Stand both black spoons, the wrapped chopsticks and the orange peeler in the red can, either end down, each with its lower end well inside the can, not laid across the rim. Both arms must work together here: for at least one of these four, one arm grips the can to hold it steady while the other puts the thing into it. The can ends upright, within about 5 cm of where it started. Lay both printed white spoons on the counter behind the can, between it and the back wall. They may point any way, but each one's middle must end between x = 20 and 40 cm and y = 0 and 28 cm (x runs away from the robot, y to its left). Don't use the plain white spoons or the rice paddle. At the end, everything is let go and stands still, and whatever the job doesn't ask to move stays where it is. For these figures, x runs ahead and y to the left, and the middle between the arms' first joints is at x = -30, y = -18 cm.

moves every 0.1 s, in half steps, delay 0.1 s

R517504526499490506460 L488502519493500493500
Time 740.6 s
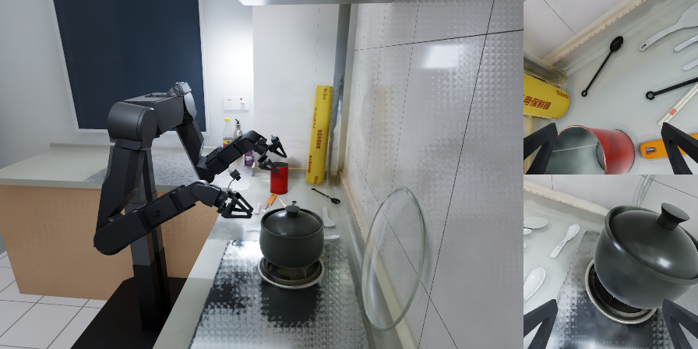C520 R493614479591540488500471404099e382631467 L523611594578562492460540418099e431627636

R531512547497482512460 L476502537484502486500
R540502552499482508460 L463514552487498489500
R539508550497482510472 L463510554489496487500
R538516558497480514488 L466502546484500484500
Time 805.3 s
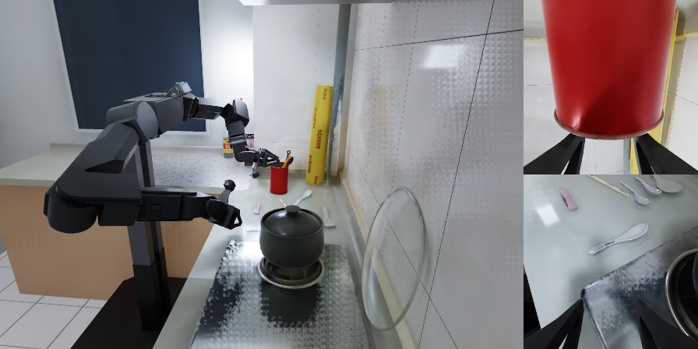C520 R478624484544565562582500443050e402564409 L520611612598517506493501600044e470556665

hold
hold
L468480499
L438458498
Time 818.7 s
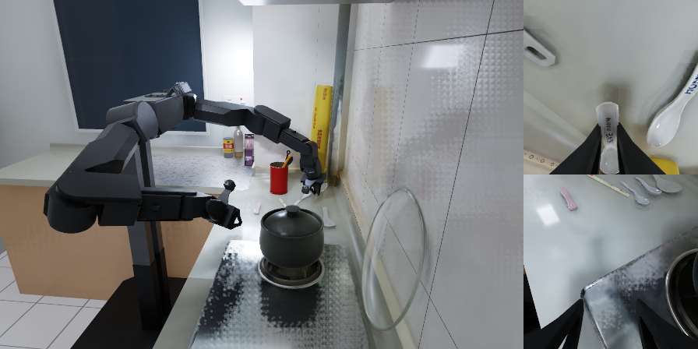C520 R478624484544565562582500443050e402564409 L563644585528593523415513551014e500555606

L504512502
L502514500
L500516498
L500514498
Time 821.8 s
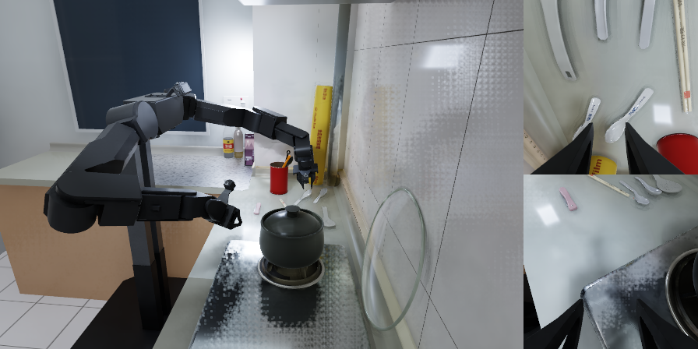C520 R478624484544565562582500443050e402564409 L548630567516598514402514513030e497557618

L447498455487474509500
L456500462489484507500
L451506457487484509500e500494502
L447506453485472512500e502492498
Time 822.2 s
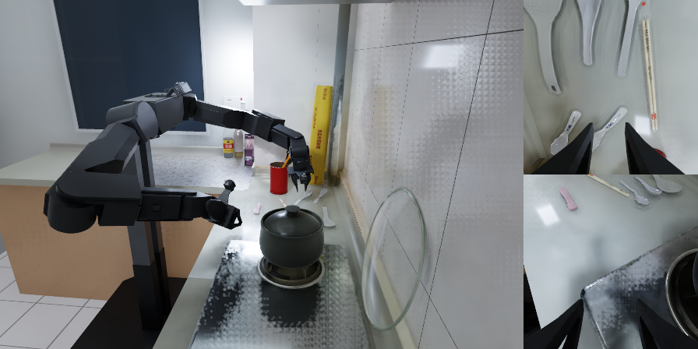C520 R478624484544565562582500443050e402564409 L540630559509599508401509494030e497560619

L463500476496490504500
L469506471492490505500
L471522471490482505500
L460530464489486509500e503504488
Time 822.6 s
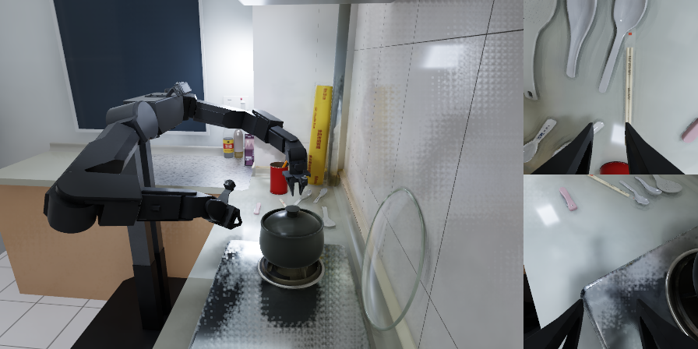C520 R478624484544565562582500443050e402564409 L535632555505600504403506477030e497561618

L465524475493494509500e505488487
L485518493504506500500
L501502488
L503504486
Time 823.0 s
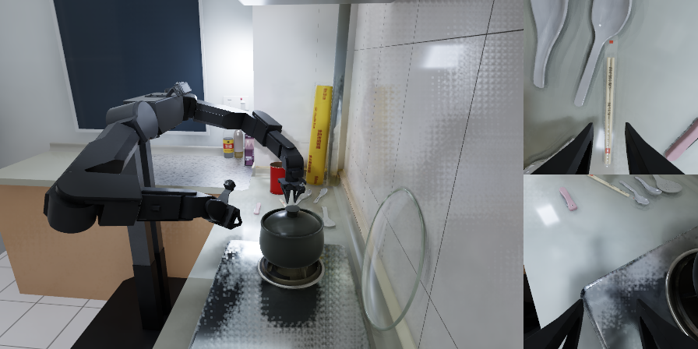C520 R478624484544565562582500443050e402564409 L530639552499600501404499471030e497562617

L499510490
L500514496e505490485
L500516498e505488485
L502512500
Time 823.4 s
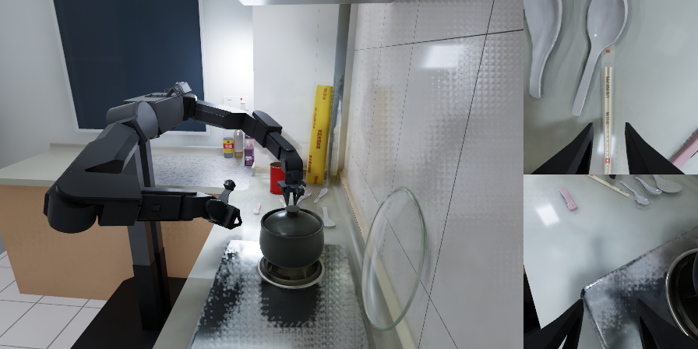C520 R478624484544565562582500443050e402564409 L529642551500600500404500473030e497562615

L510500495
L507498493
L506498495
L503496494
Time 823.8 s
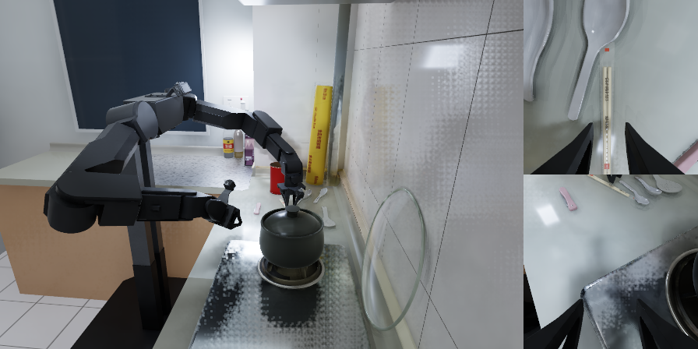C520 R478624484544565562582500443050e402564409 L529644551500600500404500473030e498562614

L502496496
L502496496
L502496496
L502496496
L502496498
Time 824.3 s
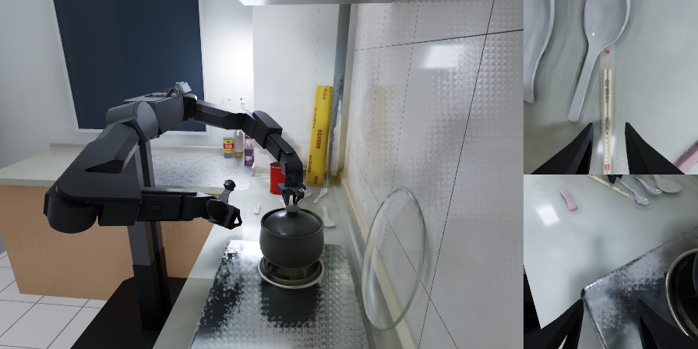C520 R478624484544565562582500443050e402564409 L530644551500600500404500473030e498562614

L502496500
hold
hold
hold
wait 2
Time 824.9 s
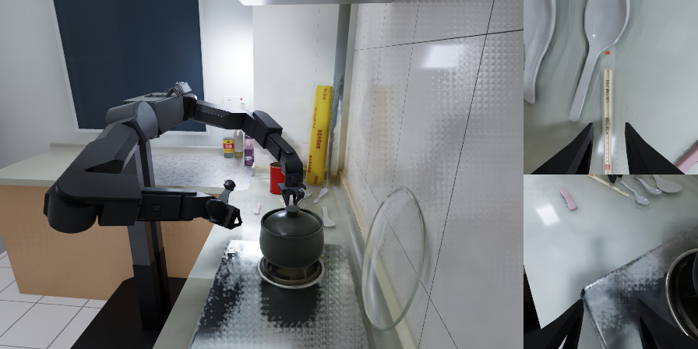C520 R478624484544565562582500443050e402564409 L530644550500600500404500473030e498562614

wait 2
L500506500
L500512500
L500518502
L498522502
L496526502
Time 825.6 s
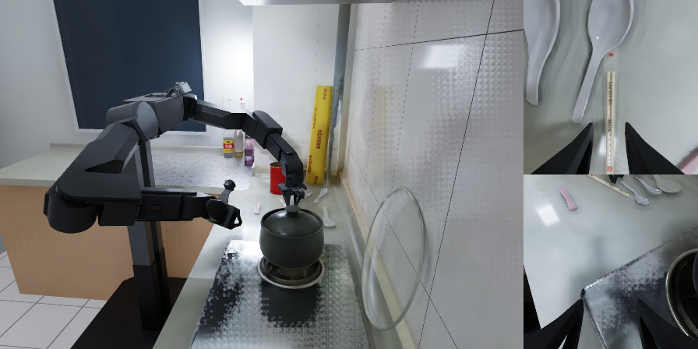C520 R478624484544565562582500443050e402564409 L531644550501600500404501473030e498562613

L494528503500502504500
L490532503
L488534505
L486534503
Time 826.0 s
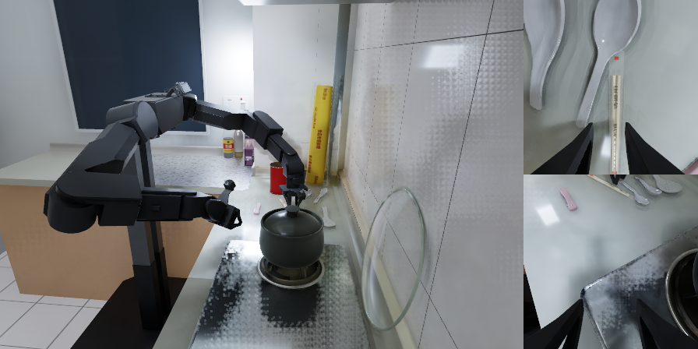C520 R478624484544565562582500443050e402564409 L532646550502600500403502474030e498563612

L486534501
L486534501
L486534503
L486536503
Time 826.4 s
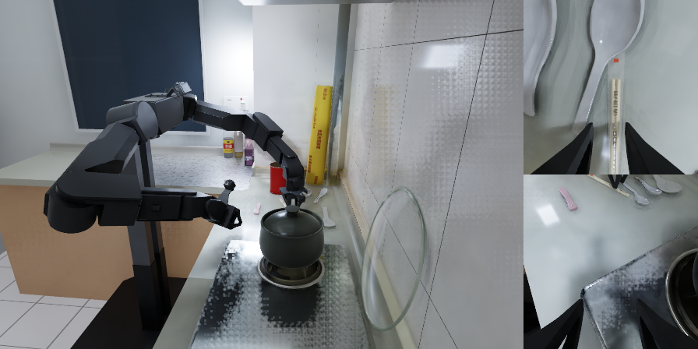C520 R478624484544565562582500443050e402564409 L532649550502600500403502474030e498564611

L488536501
L486530501
L486524503
L488520503
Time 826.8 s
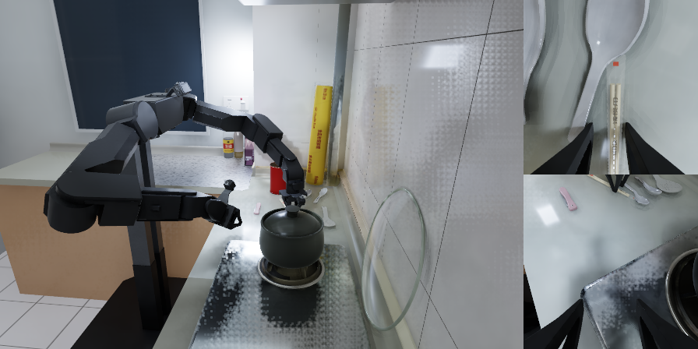C520 R478624484544565562582500443050e402564409 L532651550502600500403501474030e498565611

L488520503
L488520503
L500500500500500500500
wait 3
L496500498
L490502497
L490506497
L490508499
L490508499500502502480
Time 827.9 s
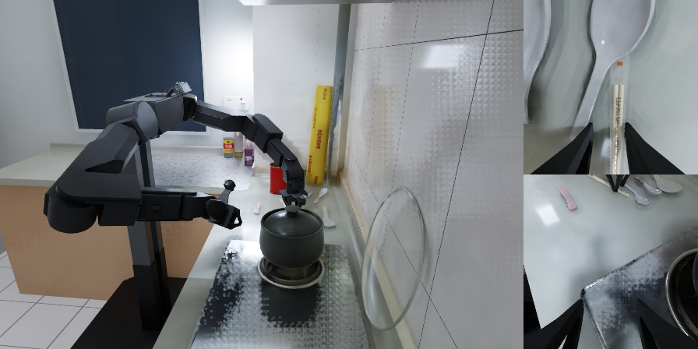C520 R478624484544565562582500443050e402564409 L532651550502600500404502474030e498565611

L490508499500502502480
L490508499498500502491
L490508497
L488508499
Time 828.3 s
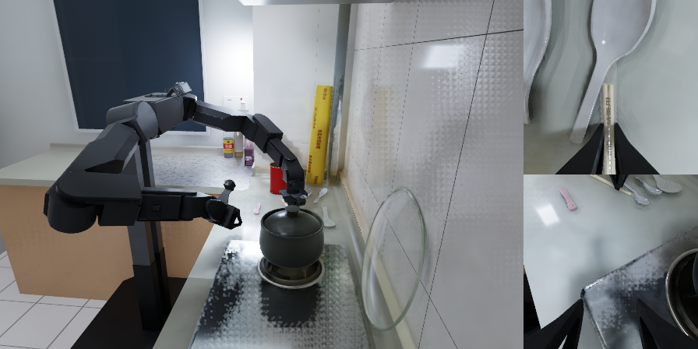C520 R478624484544565562582500443050e402564409 L532651550503600500404503474009e498565611

L488508499
L488508499
L488508499
L490506499
L490506499
L490506497
L492506497
L492506499
L492506501
L492506501
L492506499
L488500515500502502492
L483494532500502502492
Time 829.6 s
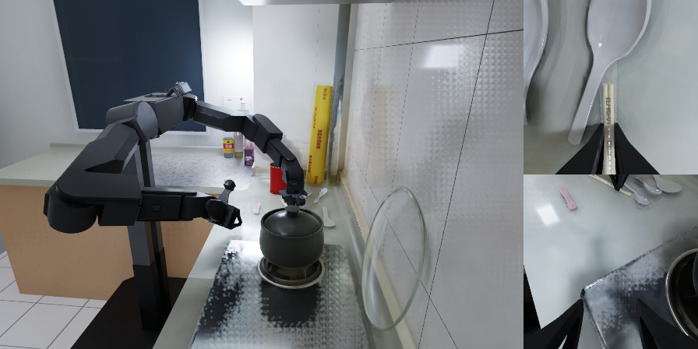C520 R478624484544565562582500443050e402564409 L531651550502600500403502474008e497566612

L490456539500500502494
L504416538502496500494
L517396510489488487494
L533384487477480472494
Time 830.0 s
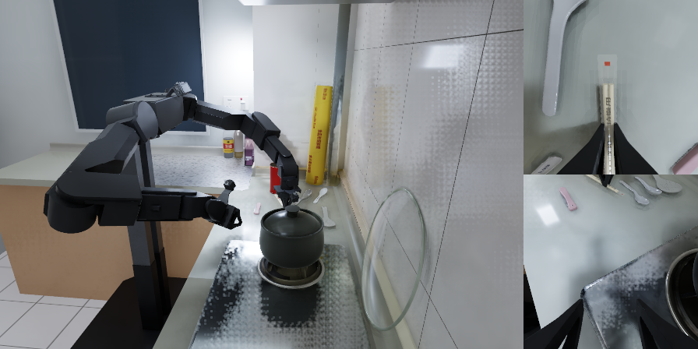C520 R478624484544565562582500443050e402564409 L526647556499600501404499473008e496564619

L519404488475478474494
L509426491475480476494
L509434493475478476494
L507438493475478476494
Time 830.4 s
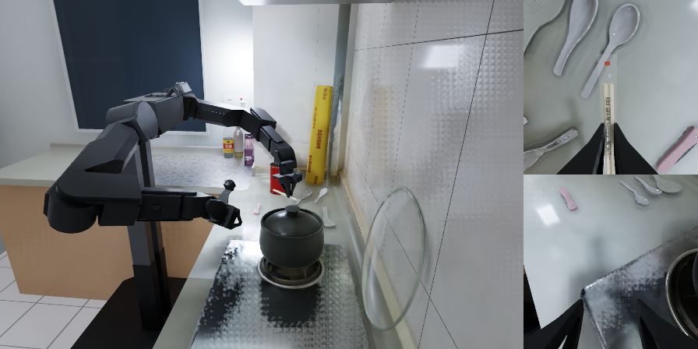C520 R478624484544565562582500443050e402564409 L529632553517597485411509455008e494560629

L500450496476478478494
L496456496476478480494e480526536
L496454500478478480494e477528534
L496454500476476480494
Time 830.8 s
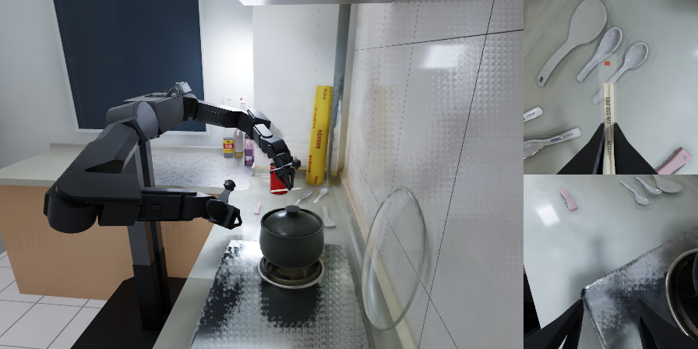C520 R478624484544565562582500443050e402564409 L529623552535590474422513438008e490564636

L498454504476478478494
L497456506476478478494
L497460512476476478494
L495462515476478478494
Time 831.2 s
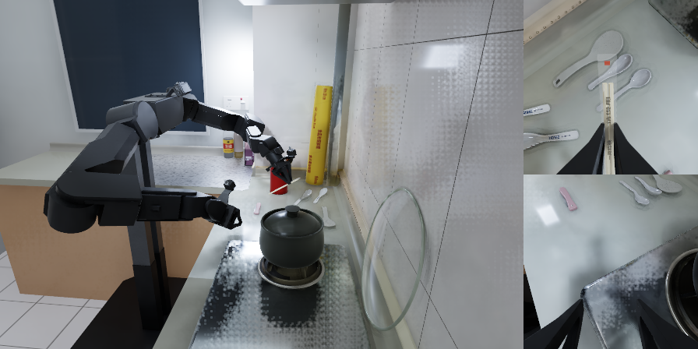C520 R478624484544565562582500443050e402564409 L529616552554578467437512423008e487570640

L494462521478478480494
L495464527478478480494
L495462533477478476494
L494466543478476478494
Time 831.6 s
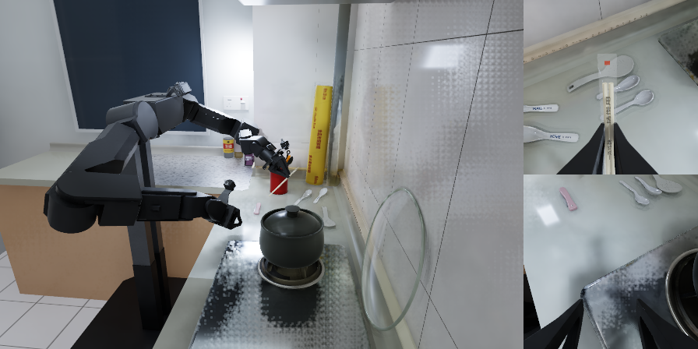C520 R478624484544565562582500443050e402564409 L527610555571562466452506412008e482577643

L492462557478478478494
L493452569479478476494
L495436589484476478494
L496424597488476477494e448498562
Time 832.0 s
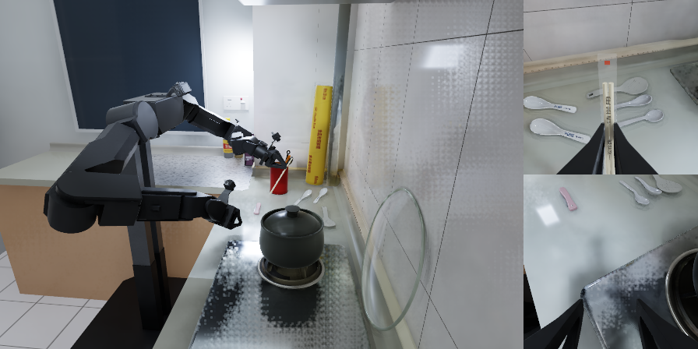C520 R478624484544565562582500443050e402564409 L525603566585545470468499405008e474583650

L500410600492478477494e452484561
L498420599494478484494
L500412600498478482494
L502404598500478480494
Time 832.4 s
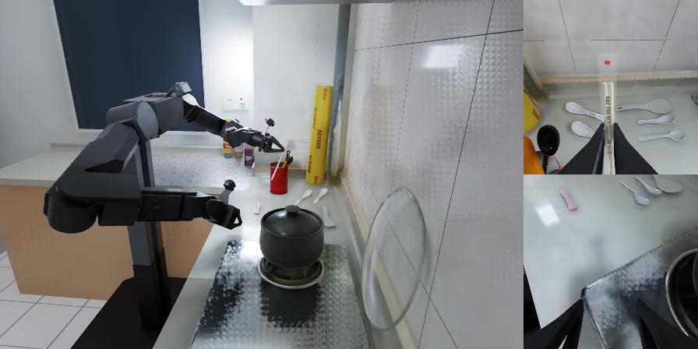C520 R478624484544565562582500443050e402564409 L524590586593533483483497402008e466580661

L506430562500486484494
L510454519501496488494e493492509
L508474501e500504498
L508488501
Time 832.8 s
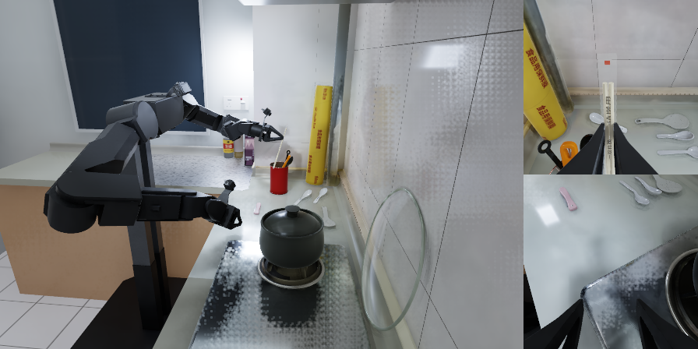C520 R478624484544565562582500443050e402564409 L524580596596525490490499400008e461575667

L506496497
L508492497
L506494499
L506492501
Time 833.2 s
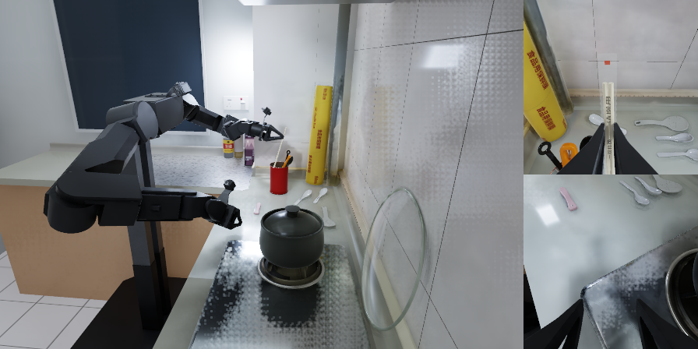C520 R478624484544565562582500443050e402564409 L524580596596525490490498400008e461576667

L504494502
L504494502
L502496502
L502496502
L502496502
L502496500
hold
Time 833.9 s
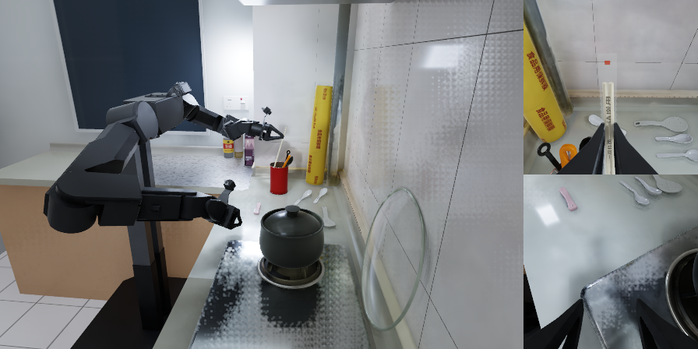C520 R478624484544565562582500443050e402564409 L524579596596525490490498401008e461576667

hold
hold
hold
L501488528502492496494
L500476556501484494494
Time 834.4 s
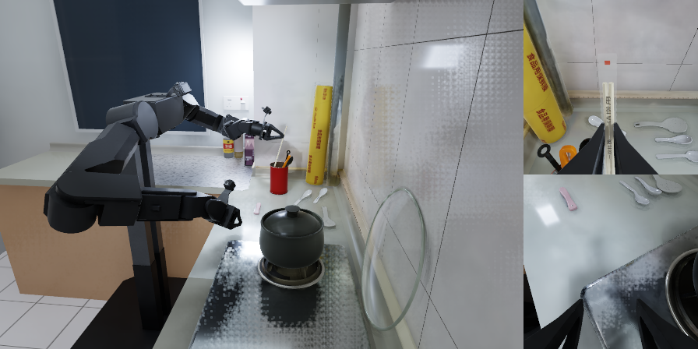C520 R478624484544565562582500443050e402564409 L524579596596524490491498400008e461575667

L498466575503480490494
L496470557503486492494e466496526
L491496547503488492494e462518518
L488532556501484494494
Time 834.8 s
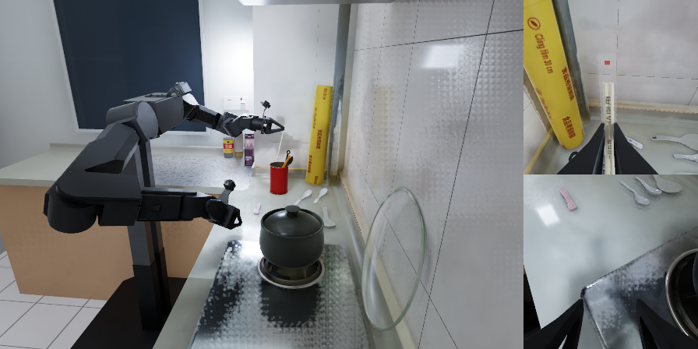C520 R478624484544565562582500443050e402564409 L525572606599516501501499400008e457574671

L484574538504488504494
L487578526504492504494
L485588514503496506494e447564497
L485594508501498508494e443570494
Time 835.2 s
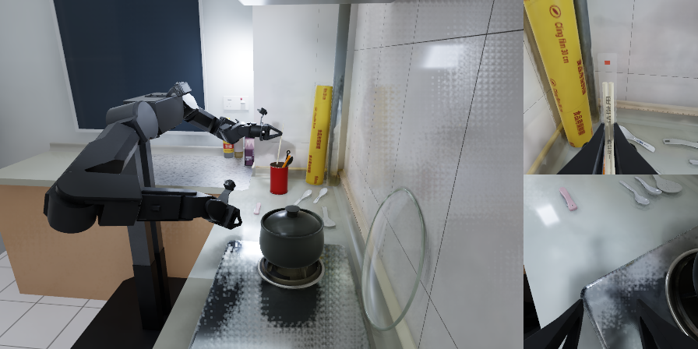C520 R478624484544565562582500443050e402564409 L522581611599513506506500400008e451581672

L486584505499498506494
L488576505501498508494
L489564507
L488566503501500506494e461540492
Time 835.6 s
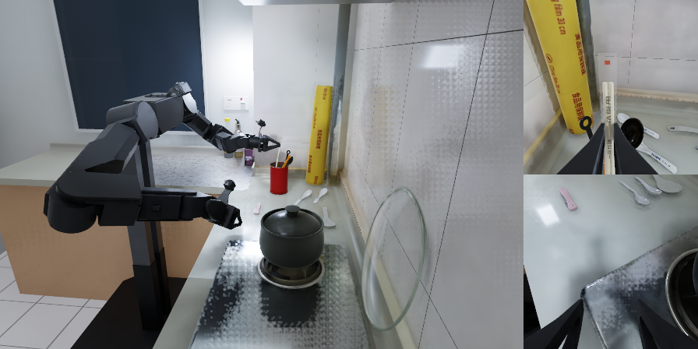C520 R478624484544565562582500443050e402564409 L521594611599513507507500400008e443591670

L488558503e463534494
L491542509499496506494
L492532505
L492530503
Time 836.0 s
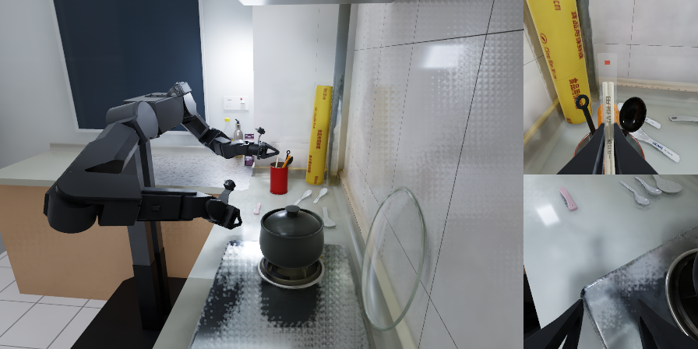C520 R478624484544565562582500443050e402564409 L520602611599514507507500400008e438596669

L488538503
L490534503
L490530503
L492530503
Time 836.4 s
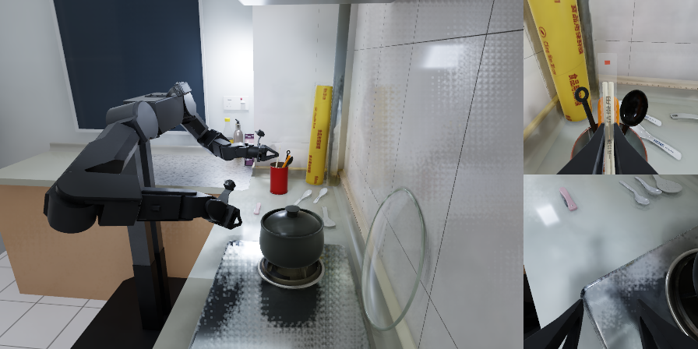C520 R478624484544565562582500443050e402564409 L519605611599514507507500400008e437597669

L490534503
L490526505
L492522503
L494516501
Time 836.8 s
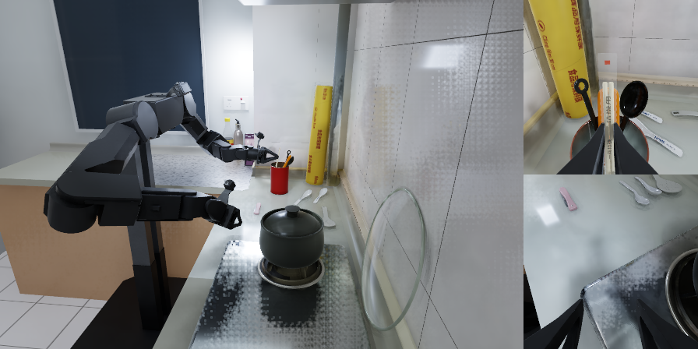C520 R478624484544565562582500443050e402564409 L519607611599515507507500400008e435598668

L494516503
L492514503
L492514503
L494510503
L498504502
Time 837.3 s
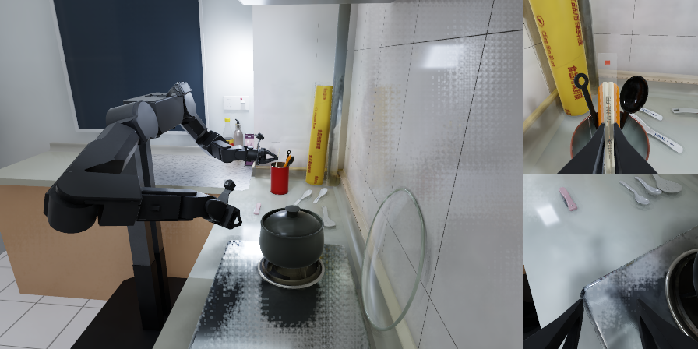C520 R478624484544565562582500443050e402564409 L519609611599516507507500400008e435599668

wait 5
L500500500502500500518
L500500500502500500518
L500500500500500500513
hold
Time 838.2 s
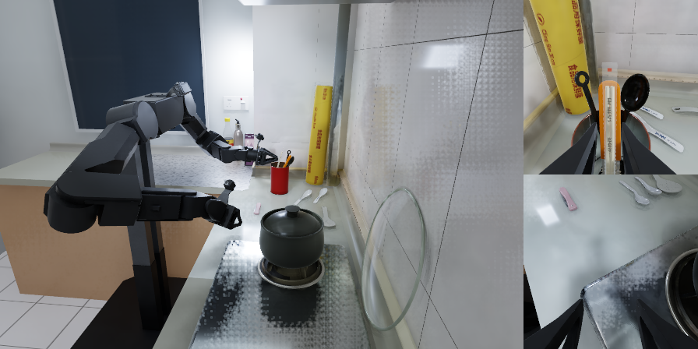C520 R478624484544565562582500443050e402564409 L518609612598516507507500400023e435599668

hold
hold
hold
L474482497
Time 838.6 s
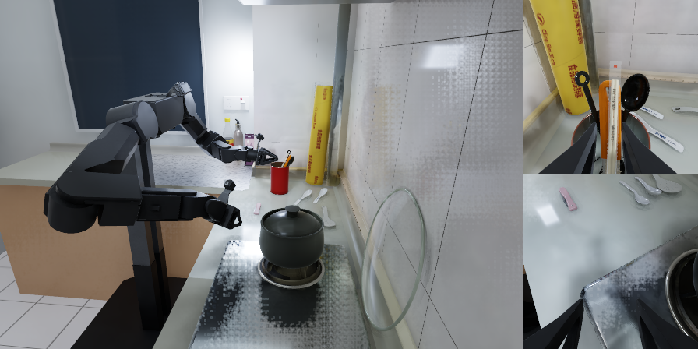C520 R478624484544565562582500443050e402564409 L518609612598516507507500400024e435599669

L445466496
L424452482498506498500
L416448483498508498500
L420452480496508500500e475498509
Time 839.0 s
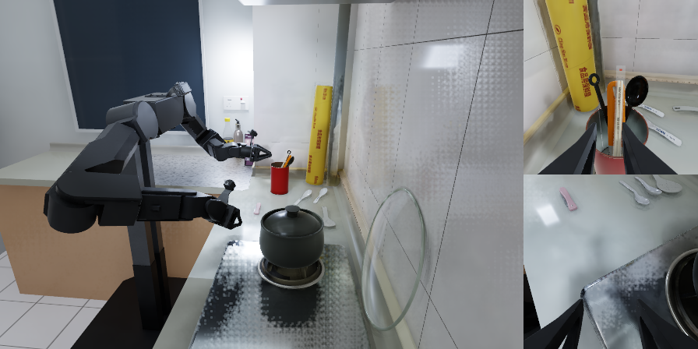C520 R478624484544565562582500443050e402564409 L509604613598515510510501401024e433597670

L424456482496506502500e466510503
L455480489494502505500
L485486489494504499500
L495494492
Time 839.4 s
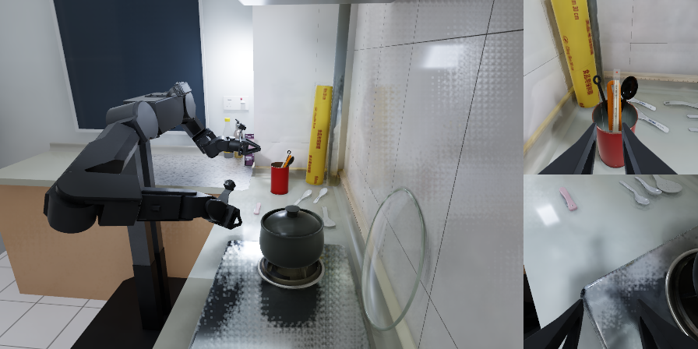C520 R478624484544565562582500443050e402564409 L498597611598515509508503400024e430597671

L495494494
L493494495
L493494495
L496496496
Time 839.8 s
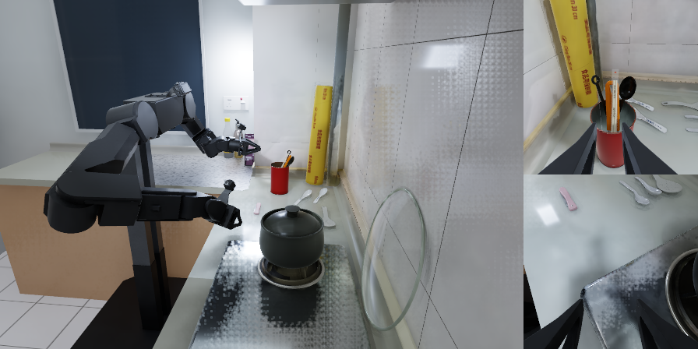C520 R478624484544565562582500443050e402564409 L498597611598515508508501400024e430597671

L498498498
hold
hold
hold
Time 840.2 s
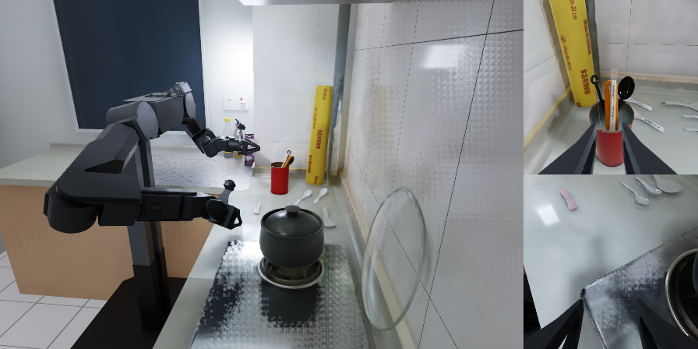C520 R478624484544565562582500443050e402564409 L498597611599515507507501400024e430597671

hold
hold
hold
hold
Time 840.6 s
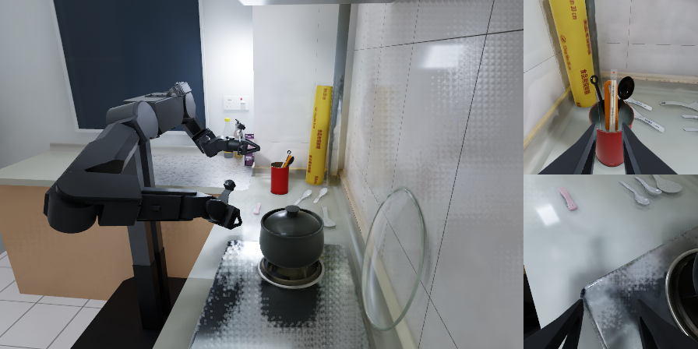C520 R478624484544565562582500443050e402564409 L497597610599516507507501400024e430597671

hold
hold
hold
hold
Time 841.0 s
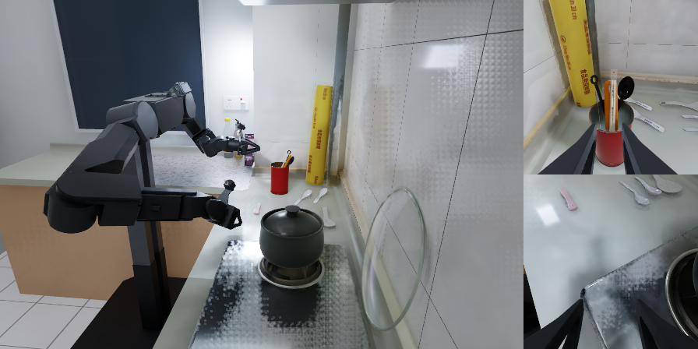C520 R478624484544565562582500443050e402564409 L497597610599516507507501400024e430597671

hold
hold
hold
hold
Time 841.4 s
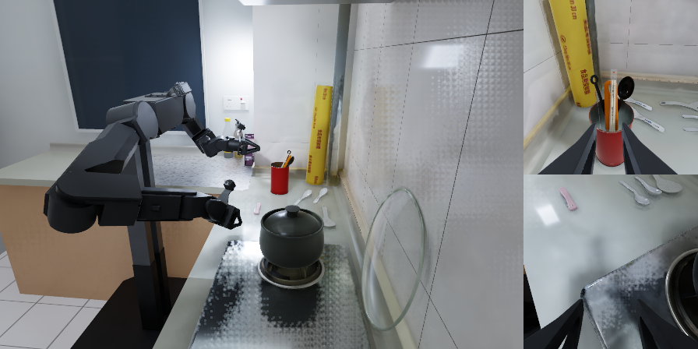C520 R478624484544565562582500443050e402564409 L497597610599516507507501400024e430597671

done
